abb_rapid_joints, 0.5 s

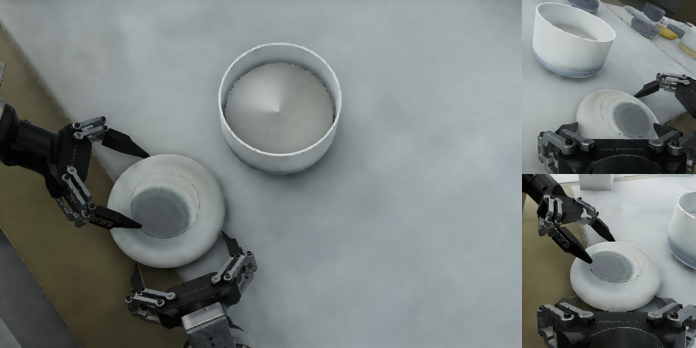R joints -75 57 -1 108 -4 -15 -35, 263 24 6, 24 75 -61, 95 -31 -1, 104. L joints 86 -36 0 -110 -45 1 9, 272 97 26, 52 -68 -52, -59 -72 36, 104. Camera 197 -210 958, 20 24 -95, 77 -63 0
T_ROB_R: MoveAbsJ [-74.8,56.8,-0.5,107.6,-4.1,-15.4,-34.9], vmax, fine, tool0;
T_ROB_R: g_MoveTo 103.6;
T_ROB_L: MoveAbsJ [86.4,-35.6,-0.3,-109.7,-45.4,0.6,9.5], vmax, fine, tool0;
T_ROB_L: g_MoveTo 103.6;

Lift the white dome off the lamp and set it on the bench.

T_ROB_R: MoveAbsJ [-74.9,56.1,0.2,106.1,-2.6,-12.1,-35.5], vmax, fine, tool0;
T_ROB_L: MoveAbsJ [85.1,-34.4,-1.1,-107.0,-48.2,-0.1,14.9], vmax, fine, tool0;
